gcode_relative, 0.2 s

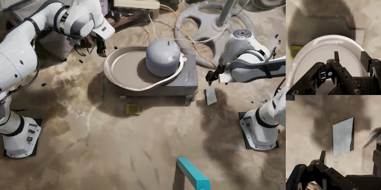R 181 -422 136, -17 0 -99, -3 100 1, 84. L 303 160 292, 0 0 -100, 100 6 0, 45. Camera -284 -29 1123, 39 1 -92, -3 -100 -2

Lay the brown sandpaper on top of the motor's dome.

T1 G91 G1 X4.8 Y-4.3 Z-16.7 A-0.3 B0.3 C0.7 S83.9
T2 G91 G1 X0.0 Y0.0 Z0.0 A0.0 B0.0 C0.0 S45.0
